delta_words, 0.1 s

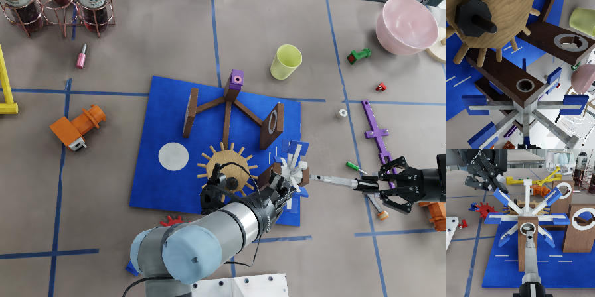R 501 718 197, -86 50 8, 9 0 100, 29. L 280 669 161, 74 51 45, 6 -71 70, 6. Camera 850, 19 92 34, 98 -20 0

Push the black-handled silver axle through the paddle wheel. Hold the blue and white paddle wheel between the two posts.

R left 11 away 1 tipaway 0 close 29 L down 1 close 6
